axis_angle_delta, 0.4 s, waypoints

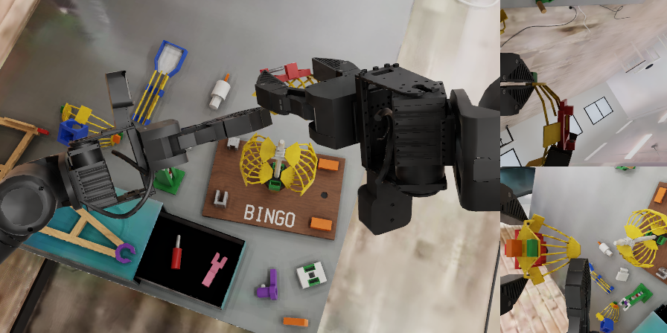R 486 -15 420, 66 33 -68, -33 94 13, 64. L 472 23 325, 33 -93 -13, -46 -28 84, 4. Camera 154 42 1013, 33 0 -94, -1 -100 0

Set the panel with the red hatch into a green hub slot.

right position: 0.0 0.0 0.0; rotation: 0.39 0.75 -0.53 0.8; gripper: 0.7
left position: 0.0 0.0 0.1; rotation: 0.16 0.82 -0.55 0.1; gripper: 0.0
